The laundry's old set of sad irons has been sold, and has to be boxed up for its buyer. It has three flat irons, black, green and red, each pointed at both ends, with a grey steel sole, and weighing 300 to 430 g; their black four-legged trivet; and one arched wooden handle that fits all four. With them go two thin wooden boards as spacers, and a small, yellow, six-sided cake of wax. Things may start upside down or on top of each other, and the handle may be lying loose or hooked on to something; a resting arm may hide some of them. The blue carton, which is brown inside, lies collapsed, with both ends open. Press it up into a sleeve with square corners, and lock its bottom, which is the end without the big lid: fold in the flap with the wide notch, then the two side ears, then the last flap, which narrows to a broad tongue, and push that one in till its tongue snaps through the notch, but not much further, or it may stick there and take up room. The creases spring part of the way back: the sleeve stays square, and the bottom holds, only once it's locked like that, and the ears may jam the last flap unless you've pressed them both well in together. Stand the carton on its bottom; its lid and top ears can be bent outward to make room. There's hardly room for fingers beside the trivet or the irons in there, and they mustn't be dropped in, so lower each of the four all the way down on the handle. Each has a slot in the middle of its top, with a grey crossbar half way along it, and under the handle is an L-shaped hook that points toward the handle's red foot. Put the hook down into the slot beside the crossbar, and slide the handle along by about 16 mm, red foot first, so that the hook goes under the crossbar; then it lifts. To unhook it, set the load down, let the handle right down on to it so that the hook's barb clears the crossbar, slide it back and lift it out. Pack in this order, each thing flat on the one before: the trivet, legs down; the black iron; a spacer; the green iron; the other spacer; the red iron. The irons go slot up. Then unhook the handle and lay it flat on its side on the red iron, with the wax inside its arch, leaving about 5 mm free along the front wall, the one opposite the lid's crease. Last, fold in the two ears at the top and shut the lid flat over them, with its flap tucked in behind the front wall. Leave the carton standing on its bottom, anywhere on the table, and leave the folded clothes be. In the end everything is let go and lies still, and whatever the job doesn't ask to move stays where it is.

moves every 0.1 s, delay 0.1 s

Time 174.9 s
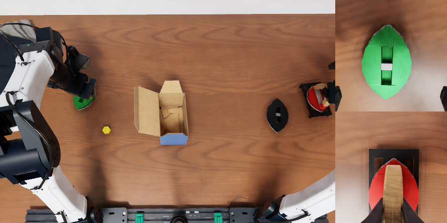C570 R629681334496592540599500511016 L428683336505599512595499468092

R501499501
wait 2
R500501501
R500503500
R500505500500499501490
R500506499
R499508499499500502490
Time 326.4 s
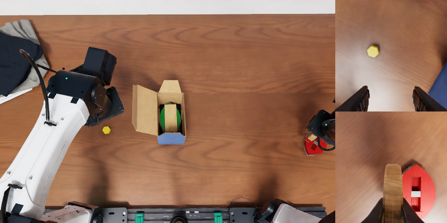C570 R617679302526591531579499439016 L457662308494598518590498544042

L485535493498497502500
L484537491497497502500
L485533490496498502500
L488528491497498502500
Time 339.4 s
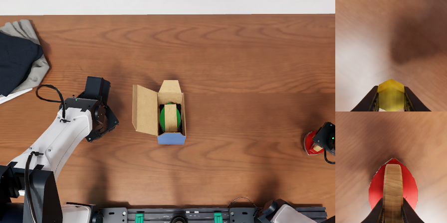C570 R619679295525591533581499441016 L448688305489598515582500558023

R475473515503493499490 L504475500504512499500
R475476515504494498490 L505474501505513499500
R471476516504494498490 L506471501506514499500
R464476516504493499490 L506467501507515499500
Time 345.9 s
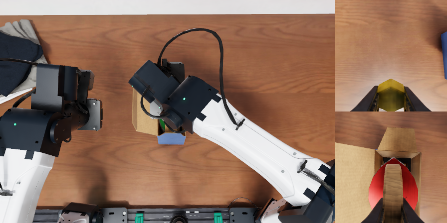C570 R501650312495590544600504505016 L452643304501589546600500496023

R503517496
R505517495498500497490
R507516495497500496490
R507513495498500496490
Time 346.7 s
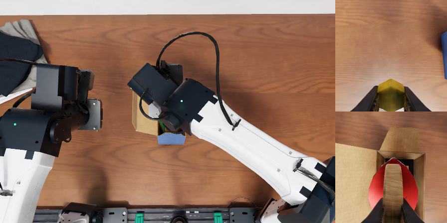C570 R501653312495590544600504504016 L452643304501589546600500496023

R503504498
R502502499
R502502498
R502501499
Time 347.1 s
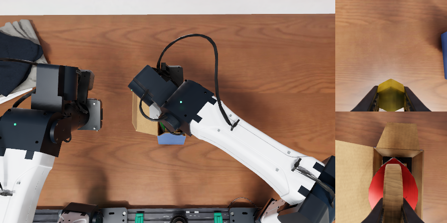C570 R501654312496590543600503504016 L452643304501589546600500496023

hold
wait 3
R500503500
R500506501499500499490
R500507501
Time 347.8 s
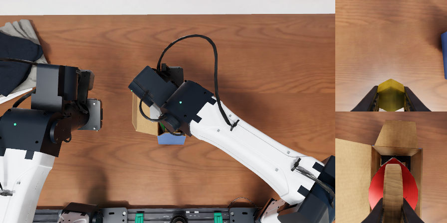C570 R502655311497590543600502504016 L452643304501589546600500496023

R498508501498500498490
R498511502498500498490
R498512502498500498490
R498510502498500498490
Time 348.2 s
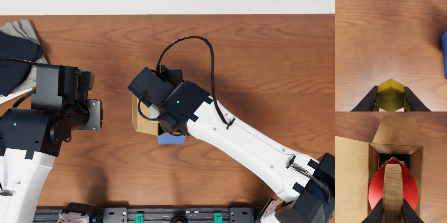C570 R502657311499591541600500504016 L452643304501589546600500496023

R498510502
R498510502498500498490
R499510501
R499511501
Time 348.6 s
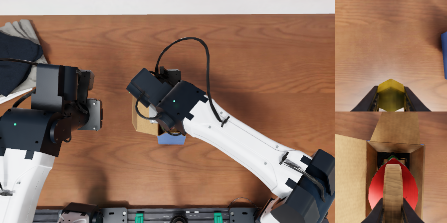C570 R502660311500592540600498504016 L452643304501589546600500496023

R499510501
R499511501500500501490
R500511501
R501510500
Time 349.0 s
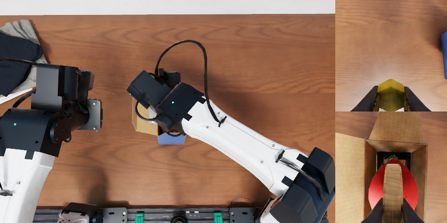C570 R502663312500592540600498504016 L452643304501589546600500496023

R501508500
R499507501
R500506501
R500506500
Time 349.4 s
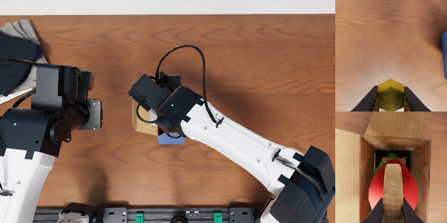C570 R502666311501592539600497504016 L452643304501589546600500496023

R500507500501500502490
R500506501
R500504500
R500502501
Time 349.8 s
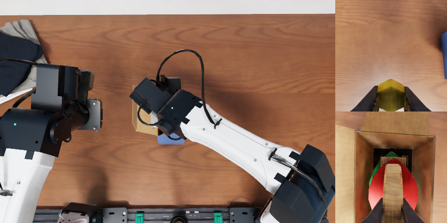C570 R502669311501592539600497504016 L452643304501589546600500496023

R499502501
R499504500
R499505500
R499506499
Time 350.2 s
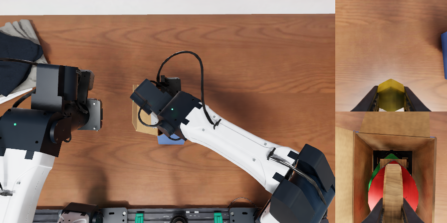C570 R502670312501591541600497504016 L452643304501589546600500496023

R500500500500500500490
hold
hold
hold
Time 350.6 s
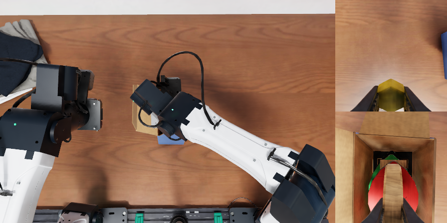C570 R502670312501591542600497504016 L452643304501589546600500496023

hold
R499502500
R499504500
R499505499499500500490
R499507499498500499490
R499509499
R499510499
R499510499
R499510499
R499510499
R499510499
R500500500500500500490
hold
R500499500
R500499499
R500498499
R500497499
R501496499
R500496499
R501496501
R501496503499500501490
R501495504
R500495506499500502490
R499495507
R499495509
R499495511
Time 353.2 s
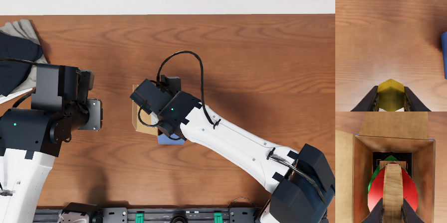C570 R502670312501591542600497503016 L452643304501589546600500496023

R498495511
R498495508
R499495506
R499495505
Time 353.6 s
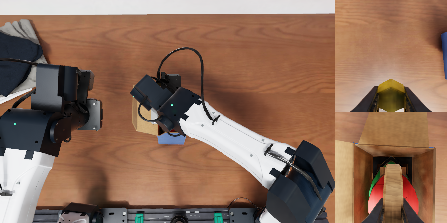C570 R502670314501591542600497503016 L452643304501589546600500496023

R499495504
R499495504
R499495504
R499495503
R499496501
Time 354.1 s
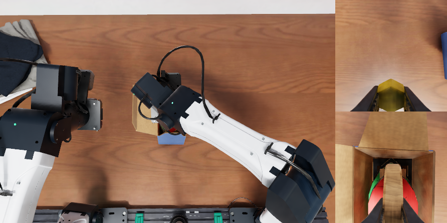C570 R502670315501591541600498503016 L452643304501589546600500496023

R499497501
R499497501
R499498500
R499498500
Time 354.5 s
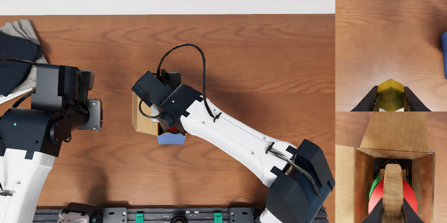C570 R502669315500591541600498504016 L452643304501589546600500496023

R499498500
R499498500
R499498500
hold
R499498500
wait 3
R500488500502500502490
R500478499504500504490
R500477499504500504490
R501478499504500504490
R502484499503501503490
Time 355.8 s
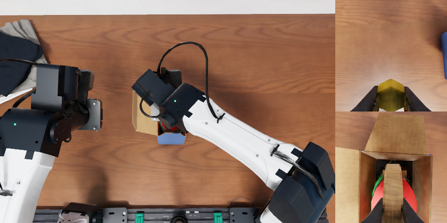C570 R502666316498591542600501504016 L452643304501589546600500496023

R503492498
R502489496500500500490
R501483494499500499490
R499479494498500498490
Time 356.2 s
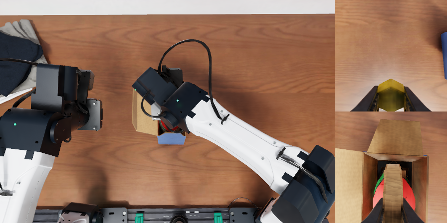C570 R502663315498590542600501504016 L452643304501589546600500496023

R497479494
R505483496499498499490 L515498502498501499500
R514487497498496499490 L530495504495503498500
R523485499498494499490 L541494507493503497500
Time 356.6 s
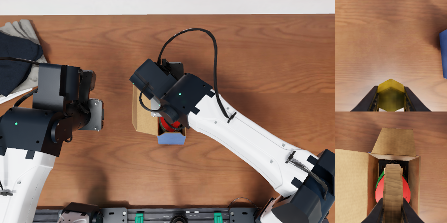C570 R503656314498591541600500505016 L455643304503590544600500494023

R519484500500494501490 L528497506495500498500
R525485498501492501490 L527499506495498499500
R532491494500489500490 L531499505494497499500
R540497492499487499490 L540499508493498499500
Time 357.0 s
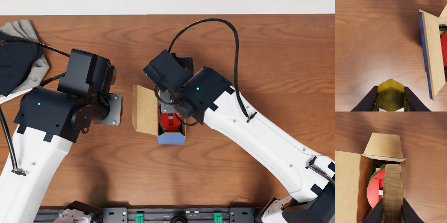C570 R509650316495591541600501509016 L467641305507592538599497489023

R529501493499489499490 L526501506494497500500
R527502491499488499490 L526503507495496501500
R530504491499488498490 L531503506495496501500
R538504490500487498490 L540505508494496501500
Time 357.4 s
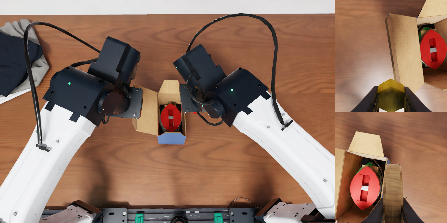C570 R519648315490590542598502517016 L478641307508595531599495488023

R527503492501489499490 L526506506495495501500
R525503491501489499490 L524513506495494502500
R527505491501488499490 L526518505495493503500
R534505490501488498490 L534523506494493504500
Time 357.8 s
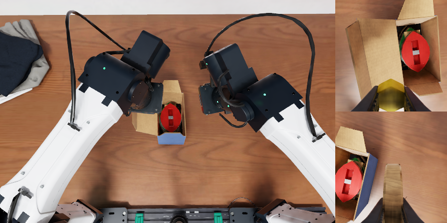C570 R530646315487589544597502525016 L488643309507596525599495489023

R529504491502489498490 L529529505494491505500
R519505491501490498490 L522529505495490504500
R512508492500491499490 L516526505497490504500
R510510492499493499490 L514521506499492503500
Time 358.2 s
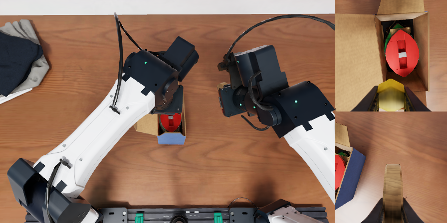C570 R539644315485587547595499531016 L498652310502598518600499495023

R508510492499494499490 L511517505499493503500
R505509493499495499490 L507515504500495502500
R502509493498496500490 L505514504500496502500
R501510493498497500490 L503514503500497502500
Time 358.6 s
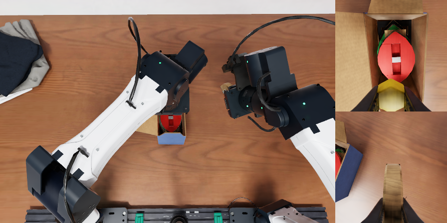C570 R542643314484586548594498534016 L501656311501599517600499500023

R500510493498498500490 L502517501499497503500
R501510493 L501519499499497504500
R501510494 L500521498498498504500
R500507495 L498522497498498505500
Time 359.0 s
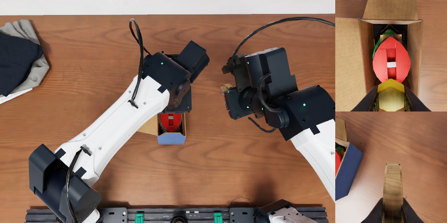C570 R542644314484587547593498535016 L503658312502598518600498501023

R500504497 L497519497497498505500
R500502498 L497516497498498504500
L497514497498499504500
L497513497498499504500
